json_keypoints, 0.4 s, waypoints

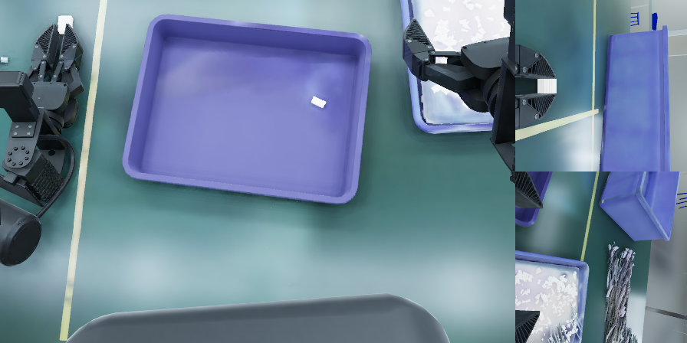R 480 -215 215, 81 14 -58, 17 -98 1, 108. L 556 344 15, 97 1 -23, 1 -100 0, 20. Camera 138 -17 853, 23 6 -97, 2 -100 -5
{"right": {"points": [383.6, -231.0, 283.9, 469.1, -151.6, 214.1, 491.5, -277.6, 215.4]}, "left": {"points": [439.6, 343.4, 42.2, 556.6, 324.2, 14.9, 556.3, 364.1, 14.9]}}

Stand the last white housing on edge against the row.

{"left": {"points": [439.4, 343.6, 42.1, 556.3, 317.5, 14.4, 556.0, 371.0, 14.6]}}
